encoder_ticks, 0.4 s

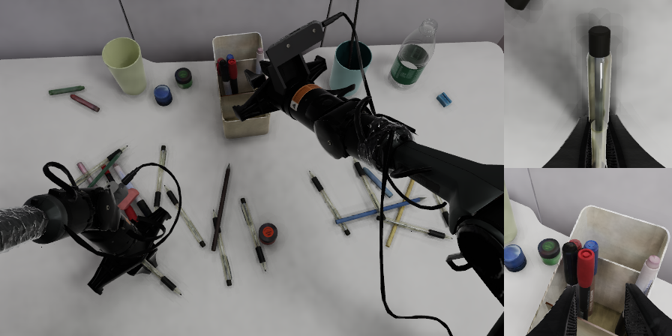R joints 30 109 -67 -1 -10 -4, 466 -28 181, 74 47 -49, 54 -84 0, 25. L joints -22 100 -36 -22 33 -51, 190 173 18, -15 -18 -97, 75 -67 1, 9. Camera 18 0 838, 39 -2 -92, -4 -100 0
2388,3294,1284,2036,1936,2005,25,1796,3190,1636,1803,2420,1465,9

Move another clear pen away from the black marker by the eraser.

2340,3229,1357,2015,2061,1910,25,1798,3205,1629,1803,2422,1466,21
